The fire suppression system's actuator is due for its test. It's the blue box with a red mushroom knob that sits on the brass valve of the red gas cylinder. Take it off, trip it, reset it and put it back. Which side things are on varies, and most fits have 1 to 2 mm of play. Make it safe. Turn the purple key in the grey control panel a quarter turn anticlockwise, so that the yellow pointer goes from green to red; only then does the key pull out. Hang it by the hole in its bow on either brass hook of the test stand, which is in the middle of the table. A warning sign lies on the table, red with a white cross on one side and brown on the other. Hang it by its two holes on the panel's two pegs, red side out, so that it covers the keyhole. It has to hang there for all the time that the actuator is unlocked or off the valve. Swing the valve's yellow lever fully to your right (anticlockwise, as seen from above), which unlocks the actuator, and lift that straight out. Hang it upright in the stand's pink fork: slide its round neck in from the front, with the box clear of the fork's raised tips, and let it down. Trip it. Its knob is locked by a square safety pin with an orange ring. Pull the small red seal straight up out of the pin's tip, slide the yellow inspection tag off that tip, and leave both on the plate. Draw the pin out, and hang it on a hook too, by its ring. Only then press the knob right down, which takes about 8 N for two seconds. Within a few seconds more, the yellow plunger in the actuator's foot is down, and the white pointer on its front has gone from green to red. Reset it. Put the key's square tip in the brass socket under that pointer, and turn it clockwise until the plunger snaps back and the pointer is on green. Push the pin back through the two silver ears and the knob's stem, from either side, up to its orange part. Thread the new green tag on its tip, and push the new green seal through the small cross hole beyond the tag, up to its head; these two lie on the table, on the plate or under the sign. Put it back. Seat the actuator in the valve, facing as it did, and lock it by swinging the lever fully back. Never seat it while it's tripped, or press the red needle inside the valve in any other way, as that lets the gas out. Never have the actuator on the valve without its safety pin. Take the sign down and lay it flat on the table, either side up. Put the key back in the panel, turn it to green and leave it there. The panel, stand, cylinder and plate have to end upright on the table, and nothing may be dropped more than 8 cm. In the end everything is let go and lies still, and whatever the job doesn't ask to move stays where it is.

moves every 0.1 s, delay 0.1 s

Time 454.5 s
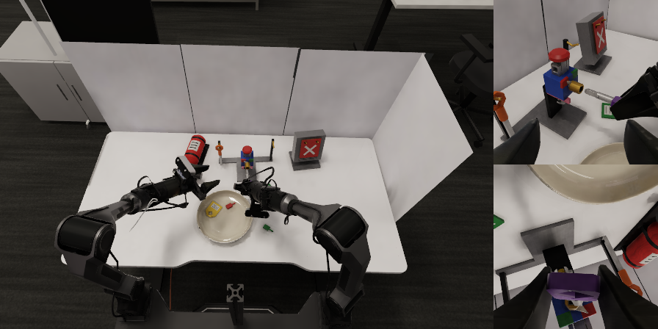C556 R502728384472574561406466498033 L472705382578533553556500417061

R499502500497503495490
R500502498498502496490
R501502497499501497490
R500502497
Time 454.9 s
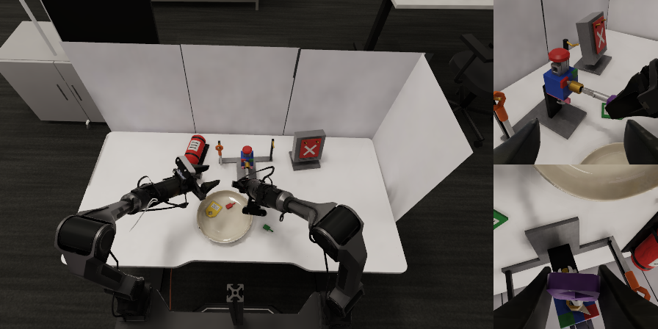C556 R502728385478577560404471502033 L472705382578533553556500417061

R500501497
R500501498
hold
hold
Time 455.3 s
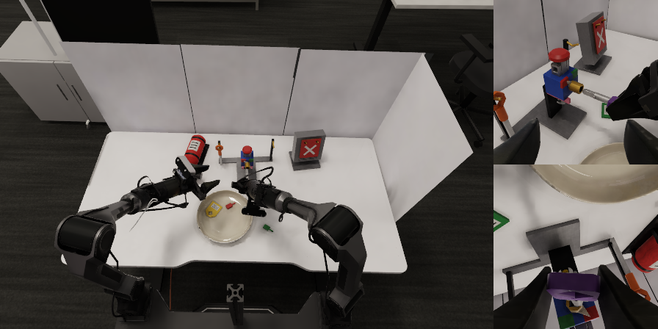C556 R502728385479577560404472502033 L472705382578533553556500417061

hold
hold
R501501500499502499490
R502502500499504497490
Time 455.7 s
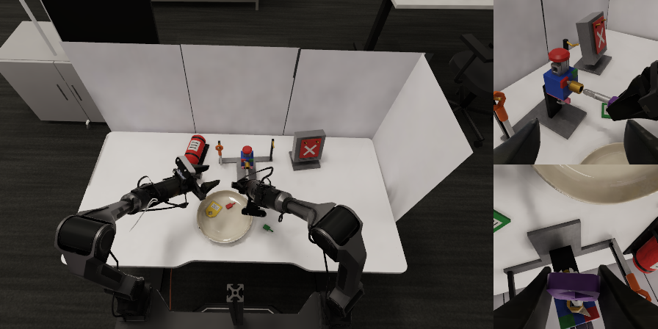C556 R502728385479577560404472503033 L472705382578533553556500417061

R501502500499503498490
R502502500
hold
hold
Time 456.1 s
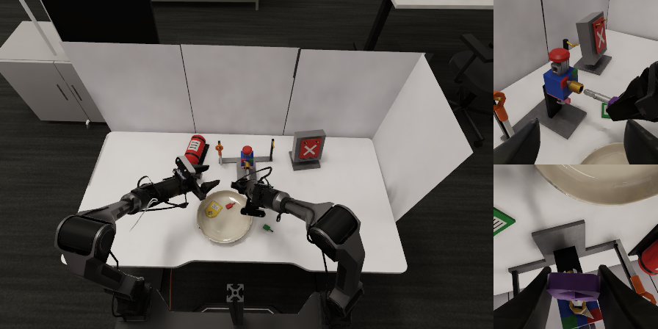C556 R502729385483578560403475505033 L472705382578533553556500417061

hold
R501500502
R501500503
R501500504
R501500505
R501500506
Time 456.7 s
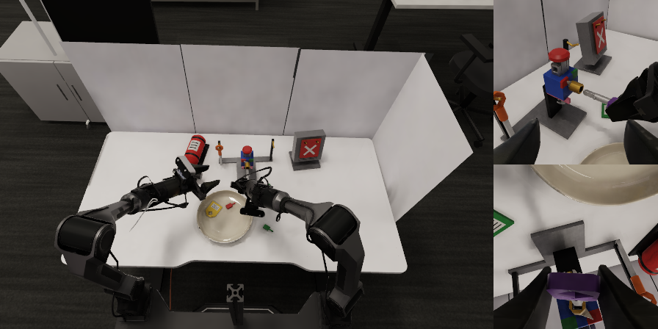C556 R502729385483578560404474506032 L472705382578533553556500417061

R501500506
R501499506
R501499506
R501499506
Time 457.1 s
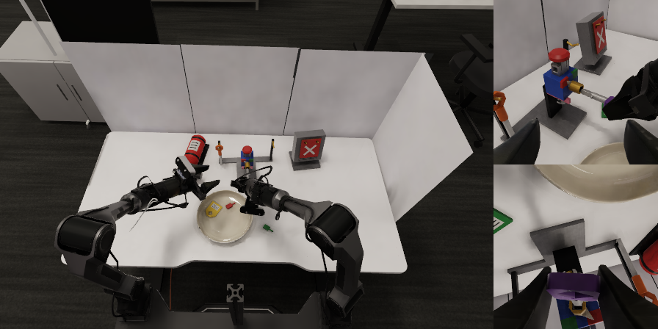C556 R502729386483578560404474506032 L472705382578533553556500417061

R501500506501501500490
R501500504
R502500503
R502500502
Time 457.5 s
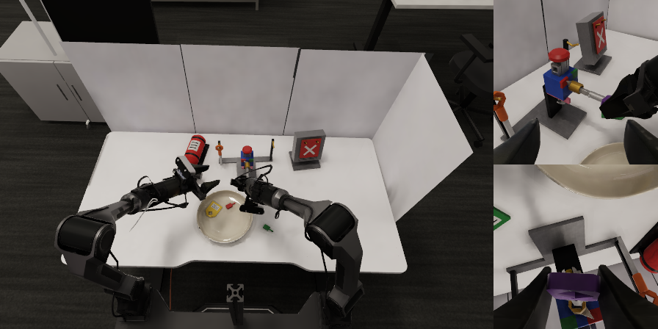C556 R502729387483578560404474506032 L472705382578533553556500417061

R502500502
R502500502
R502500502
R501500502
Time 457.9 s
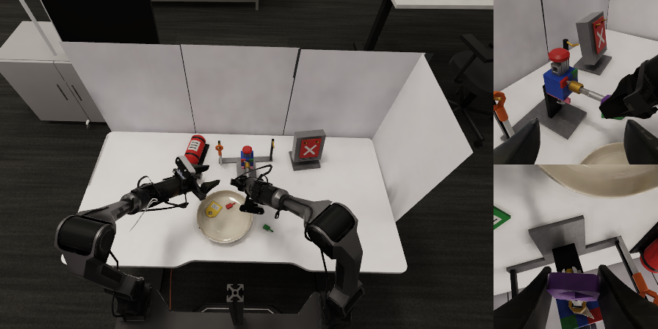C556 R502729388483578560404474506032 L472705382578533553556500417061

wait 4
R500500502
R500500505
R500500507
R500500507
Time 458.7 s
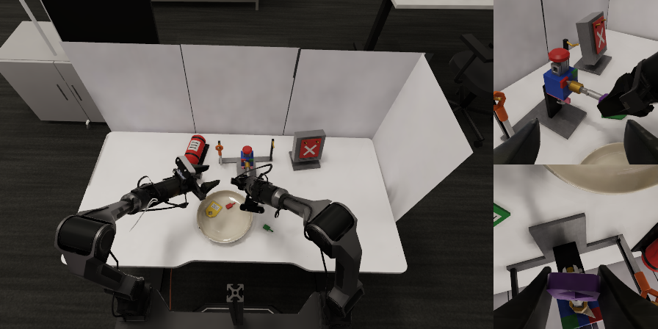C556 R502729389483578561404474506032 L472705382578533553556500417061

R500500505
hold
hold
hold
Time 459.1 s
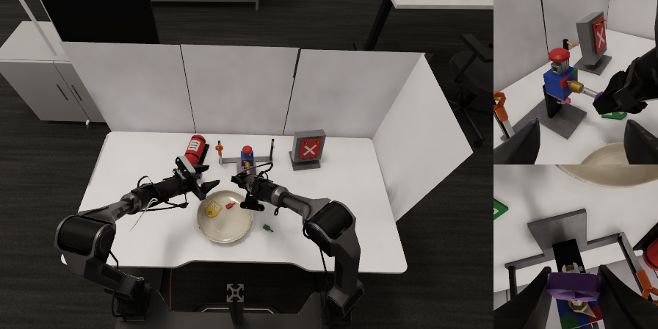C556 R502729391483578561403475506032 L472705382578533553556500417061

hold
R500500498500498509490
R501500498499497517490
R500500497499496524490
